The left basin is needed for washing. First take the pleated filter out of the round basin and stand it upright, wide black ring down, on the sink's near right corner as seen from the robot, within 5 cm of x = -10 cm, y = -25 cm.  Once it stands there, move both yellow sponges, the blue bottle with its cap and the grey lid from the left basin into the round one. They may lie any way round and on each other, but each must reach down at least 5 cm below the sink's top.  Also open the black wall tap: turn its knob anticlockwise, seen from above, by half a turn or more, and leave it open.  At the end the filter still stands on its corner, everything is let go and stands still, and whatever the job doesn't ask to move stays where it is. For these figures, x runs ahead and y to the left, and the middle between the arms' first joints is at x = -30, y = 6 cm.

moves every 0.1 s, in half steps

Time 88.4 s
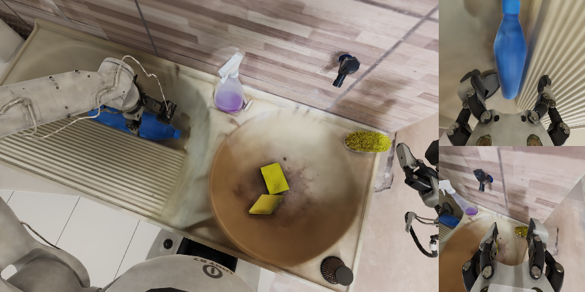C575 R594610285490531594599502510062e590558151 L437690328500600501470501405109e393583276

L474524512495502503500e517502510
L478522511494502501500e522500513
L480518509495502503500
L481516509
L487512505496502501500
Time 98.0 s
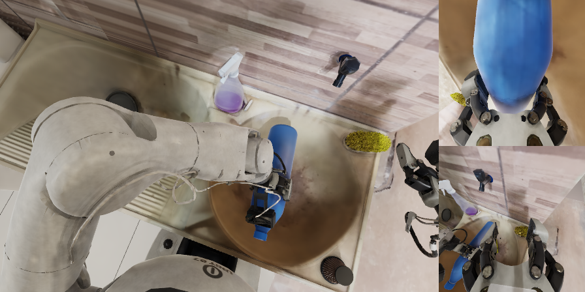C575 R594610285490531594599502510062e590558151 L542681264538589475413544522098e465567268

L523568494504504501490
L520568497505504503490
L520566499506502501490e514564525
L518566498506502501490e507570529
L515550492
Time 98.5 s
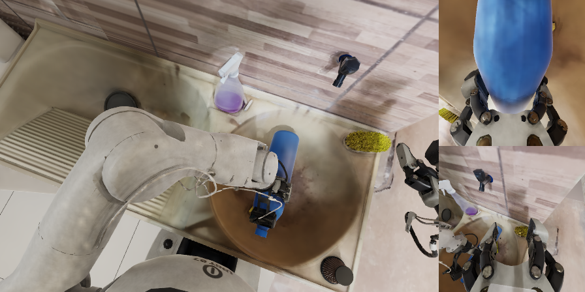C575 R594610285490531594599502510062e590558151 L547698264536591479413541527098e471580271

L509534496
L503518497
L502508500e492514510
L502500500500498500517e492508510
L504498499498498499517
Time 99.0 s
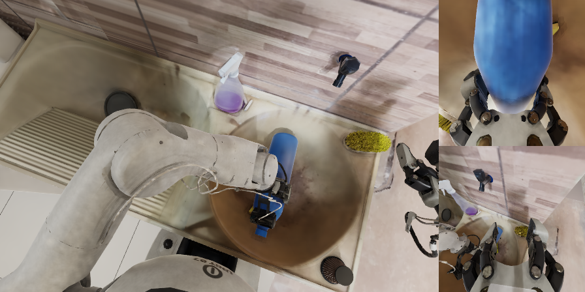C575 R594610285490531594599502510062e590558151 L547701264536591479412540527105e471584273

L503498497498500499514
hold
hold
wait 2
L493480504
L484462510
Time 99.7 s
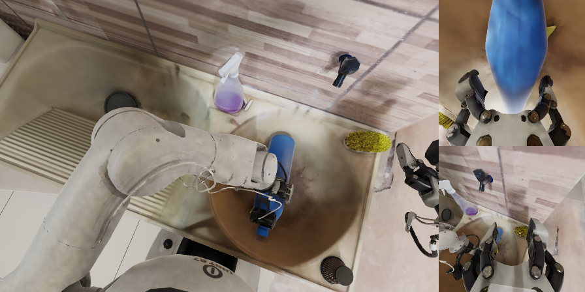C575 R594610285490531594599502510062e590558151 L546699264536591478413541526113e469582273

L478442513
L475434514e455452509
L473420515e446446507
L470412513
L474422512
